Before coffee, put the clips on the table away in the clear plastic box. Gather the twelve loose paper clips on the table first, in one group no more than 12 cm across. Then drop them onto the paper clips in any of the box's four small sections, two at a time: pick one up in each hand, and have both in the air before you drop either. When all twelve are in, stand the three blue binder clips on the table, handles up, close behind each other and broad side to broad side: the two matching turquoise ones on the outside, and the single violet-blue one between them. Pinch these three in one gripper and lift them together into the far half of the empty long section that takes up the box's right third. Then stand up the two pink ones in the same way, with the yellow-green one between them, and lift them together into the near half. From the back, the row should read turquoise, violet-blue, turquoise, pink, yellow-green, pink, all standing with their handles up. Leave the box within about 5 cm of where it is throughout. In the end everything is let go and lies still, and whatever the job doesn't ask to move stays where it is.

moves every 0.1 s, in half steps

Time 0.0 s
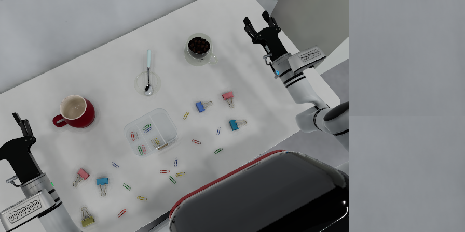C571 R555661381456489589588516545062e582623285 L398643293450472582583511555062e452621209

R498502499495492502468 L515508501489498513468
R497502496490484506468 L530516504480498526468
R504502497487482503478 L531520500477498529479e495502479
R504502497487482503495 L524518496479498530495
R503502495486482502500 L520514492479498528500
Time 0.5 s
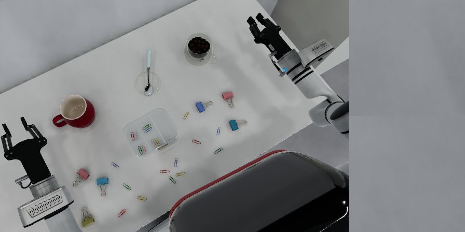C571 R554662380444495583580525555030e585623286 L404647294454474585575539553031e451621205

R503504495484482501500e505502494 L516512490478496531500e482496469
R505504494485484499500 L515512492479498530500
R502506492482484500500 L508510488478498531500
R507500495483486498500 L510508489479500532500
R506500492483486498500 L504508487479500532500
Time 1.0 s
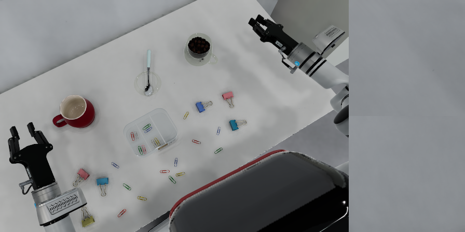C571 R555662379433507574571536561030e587622286 L407649292459478589558569544030e446619198

R506500492483488498500 L506506487479498532500
R506498492481488497500 L506506487478500531500
R505496489481488497500 L505506485479502530500
R507494490482488496500 L504504484479502532500
R505494489480488495500 L505506485479502532500
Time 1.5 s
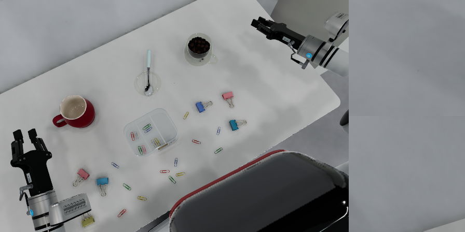C571 R556661377426520564565547560030e590622286 L409649289465484592534590529030e440615190

R505492489480490495500 L506506487479502532500
R504492487480490495500 L509506487478502531500
R504492484480490495500 L511506487478504531500e487480460
R504488484479492492500 L510508485479506530500e488480461
R502488483479492492500 L510510485478506531500
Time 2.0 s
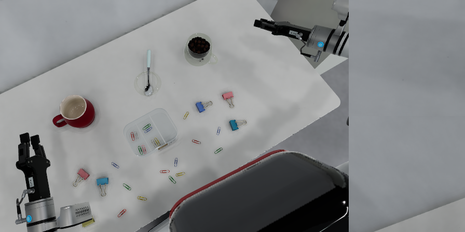C571 R556658374423533554562556555030e592620286 L412651287471491595509599512030e436611182

R499488479480492490500 L513510487479506532500
R500488478480494490500 L511510487479506532500
R498486477480494490500 L513512487479508530500
R495490473479494489500 L515510487479510530500
R494488472481496488500 L518512487478510531500
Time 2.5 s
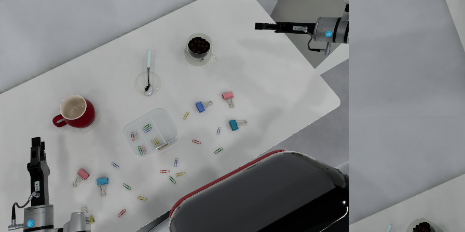C571 R555655367423549541564561546030e594619287 L417653284480503598477597492030e432604175

R493486470481496488500 L518514487479510530500
R491488464479496488500 L520516487479512530500
R492490462480496486500 L520518487479514530500
R490490462483496485500 L522518487479514530500
R491492460483496485500 L523518485479514530500
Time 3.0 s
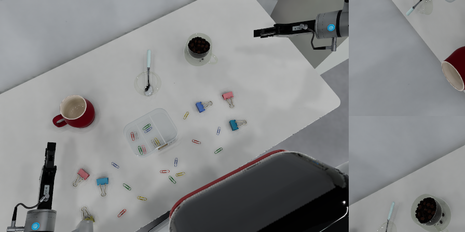C571 R552652358429564530570562536030e595619288 L423657282489517598450584479030e429597170

R491492455483498485500 L526520484479516528500
R492494454483498485500 L524522483479516528500
R491498451484498483500 L526524484479516528500
R494500450484498483500 L529524483479518525500
R495500448484500483500e520492496 L528526480479520525500
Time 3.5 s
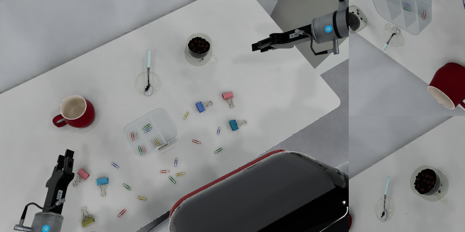C571 R550651345438577518578557526030e594618290 L430663278498533594427564476030e427592167

R495504446484500483500e528490494 L526524479480520526500
R504504448487500482500 L529526478480520526500
R504506446485500481500 L530526479479522523500
R502508447485500481500 L529528477479524523500
R501510449485502481500e521488502 L528528476481524524500
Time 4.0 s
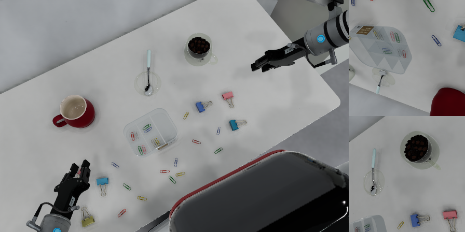C571 R550653331452587506587547517030e597617290 L438670273507550587410541483030e427588165

R498512450484502483500e528486503 L528526476482524522500
R503512454486502484500 L529526472480524521500
R503508472491500491500 L517516484488514514500
R495508478492500494500e515490505 L514514485490514511500
R492512471488504492500e520486505 L518518482487518512500
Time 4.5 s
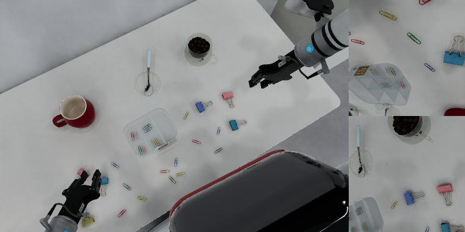C571 R549656322461592497591539510030e600615291 L443675268512562578404526495030e427588164

R495510475491502491500 L517514484489518513500
R499506488496500494500 L511508492494510508500
R496504491496500496500 L508506493495508506500
R495506488493502496500e523480507 L509506491495508506500
R493508487493502496500e531476509 L509508491495510506500
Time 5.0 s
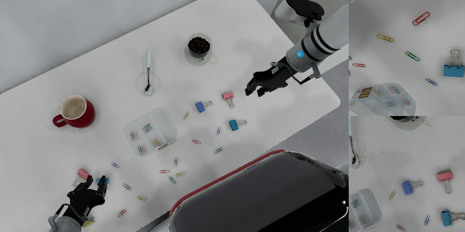C571 R547657318465593491593536507030e602612293 L446677265515567572402519503030e426587165

R499506493496504496500 L505506494496510507500
R497506492496502496500 L506506492495510506500
R494506490495500497500e515484510 L509506491495508506500
R496506491e522478509 L507506495496506504500
L504502497e496496504
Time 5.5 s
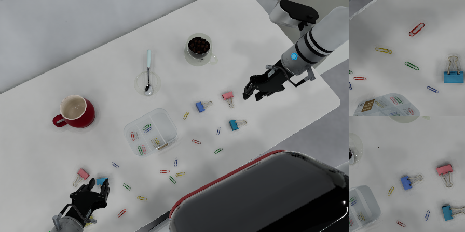C571 R546659316467594488594534504030e606609295 L448679263517571569402515508030e425586166

hold
hold
hold
hold
R487512487491504496500 L511510487494514508500
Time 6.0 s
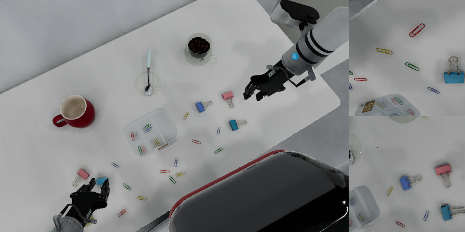C571 R546659315468594488594533503030e606608295 L448679263517572568402514510030e424586167

R474524476483508489500 L521518475486526515500
R464530473480508490500 L521520470484532519500
R461530476482508491500e470502525 L520518470485532517500
R461536476483510489500e469500522 L516518468485532517500
R460538482486510488500 L515516470485534517500
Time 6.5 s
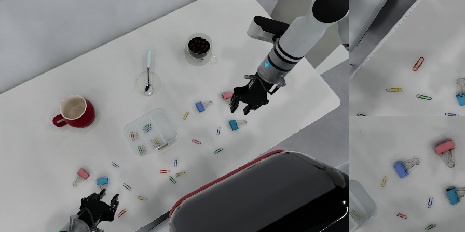C571 R538668309476594475597522489030e598610300 L454684255523583551407503536030e419582175

R462546483487510487500 L514514471484534514500
R461548480487510487500 L514512471484532514500
R467548481490510488500 L510510476487530513500
R474544485495508488500 L509508478488526510500
R481538488495506488500 L508504484492522507500
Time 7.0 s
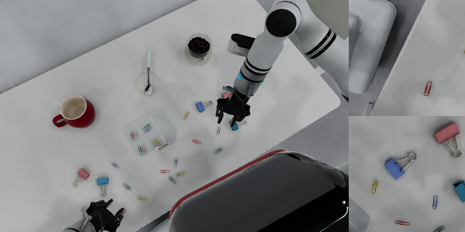C571 R532680305485594468597509479030e587613302 L458687248525591534419500559030e414578186

R485520495496504494500 L504502493496512504500
R489516495499504497500 L502502492496510504500
R494520495500502496500 L503502490496510504500e501508503
R496520494498502495500 L504502491495510502500e503510499
R495516497498502495500 L506504492496506500500
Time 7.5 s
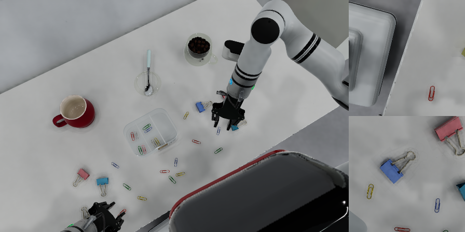C571 R530684303488594467597504476030e584614301 L458687245525593528426500567030e414578188

R495514497500502496500 L502504492495504502500
R493514496500502496500 L501502494496506503500
R494514495 L503502495496508503500
R495514497499502497500 L504502493496508503500
R496508498 Le504512491
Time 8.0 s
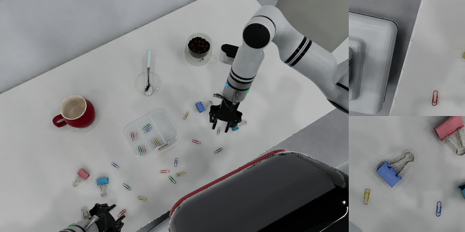C571 R530688303490594467597501474030e581615301 L458688244524594524430500571030e414578190

R496502498 Le505514485
L504502496
L504502497
hold
hold
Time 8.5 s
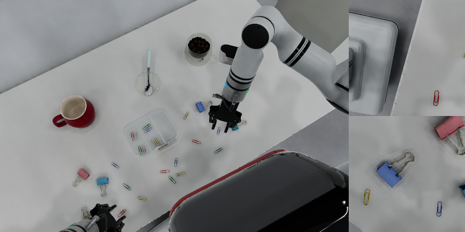C571 R529688303491594467597501474030e581614302 L459688244524594524430500571030e414580189

hold
Re513482520
Re523462538
R502498510e527448549
R503498508e523442552
R503498504e519434552
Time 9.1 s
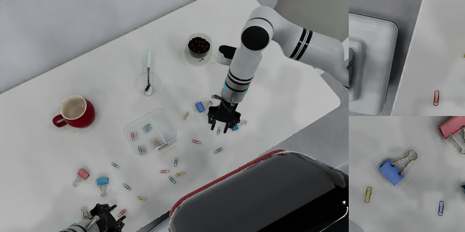C571 R529688303491594467597501476030e585606309 L459688244524594524430500571030e414580189

R504498502e513428554
R506500501e508420555
R506500501e500416554
R507500504499506497500e493412550
R509500504499506497500e483410547
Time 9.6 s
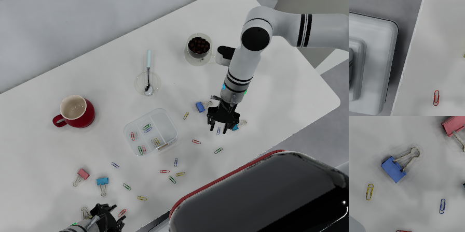C571 R528688302491594467597501477030e585594318 L459688244524594524430500571030e414580189

R508500506499506497500e477412542
R509502509501506498500
R508502511501506498500
R513504502
R507502499
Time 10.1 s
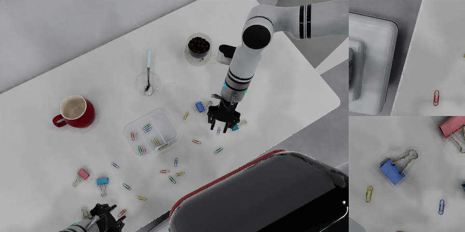C571 R528687303490594467597501475030e583586322 L459688244524594524430500571030e414580189

R506504501
R509504500
R507502499
hold
hold
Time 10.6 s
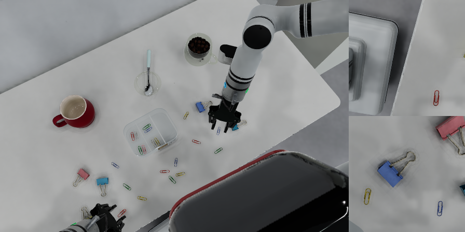C571 R529688303491594467597500474030e583584323 L459688244524594524430500571030e414580189

hold
hold
hold
R502524501 L502522501
R502542501 L503540504
R503546495 L506544501
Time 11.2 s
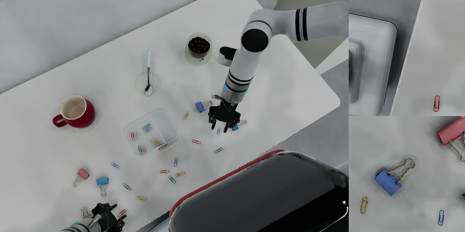C571 R530693304491594467597500474030e582586322 L459693244524594524430500571030e415584189

R499526493 L506526501
R501522494 L505522498
R502524496 L503522499e512524490
R503524495 L504522497e512524490
R500518496 L505518498
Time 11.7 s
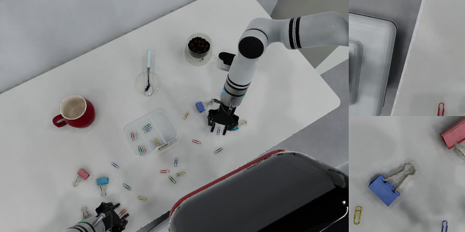C571 R530698304491594467597500474030e581590321 L459698245524594524430500571030e418589189

R500514496 L503514499
R500512496 L501512498
R500512496 L501510498
R500510496 L502508496
R502508496 L501508498e508512488
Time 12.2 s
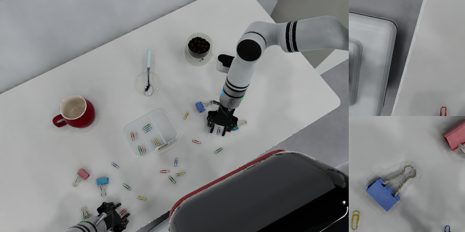C571 R530701304491594467597500474030e580592320 L459701245524594524430500571030e418590189

R502508496 L502508496e508514488
R502508496 L504506497
R500506496 L502506496
R500506496 L499506497
R500504496 L501504498
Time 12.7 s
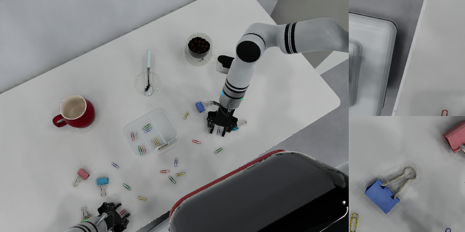C571 R530702303491594467597500474030e580593320 L459702245524594524430500571030e420592188

R502504496
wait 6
R499502497 L499502497
R499504497 L499504497
L499504497
L499504497
L499504497
L499504497
L500504496
L500504496
L500502496
L500502496
L500504496
L500504496
L500504496
L500504496
L500502496
R501500498 L500500496
R501498498 L498496495
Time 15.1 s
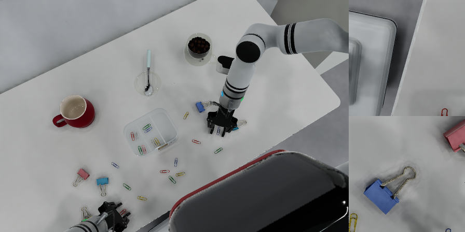C571 R530702303491594467597500474029e580593319 L460702245524594524430500571029e420593188

L498498495
hold
R502502501501502498494 L502500501501500498494
R500502500501502498494 L502502501501500498494
R500502500500498500489 L499502502500500500490
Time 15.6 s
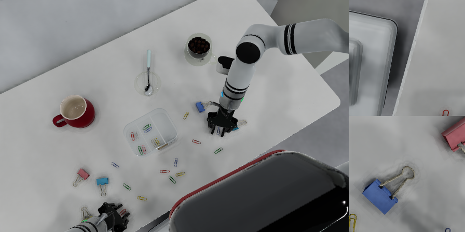C571 R530702303491594467597500474023e580593319 L460702245525594524430500571023e420592188

R500502500500498500492 L500502500500500500493
R499504497500502500491 L500504500500500500492e507510495
R497504496500502500495 L502504501500500500495e507510495
R498506495500500500493 L503504499498500499493
R500506496500500500495 L504504497
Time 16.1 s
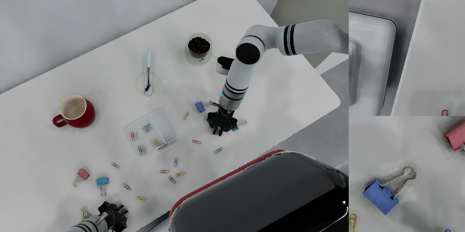C571 R530703303491594467597500474010e580593319 L460703245525594524430500572010e420593187

R499504497500500500488 L502504496498500499489
R499504497500502500491 L502504496500500500492
R498480499500502500494 L500480496499500502495
R498460499500500500494 L500458496499500502495
R500436504501500498494 L496434503502500501495
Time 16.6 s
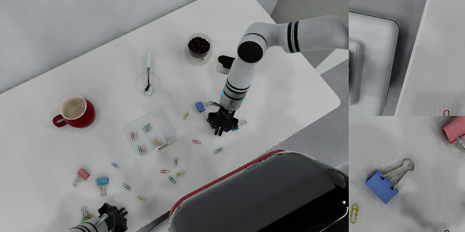C571 R530700302491594467597500475006e581591320 L461699244525594523430501572006e419592187

R499424506 L494424504
R501450507 L494452504
R503484508 L495484502
L497496501
L500496504
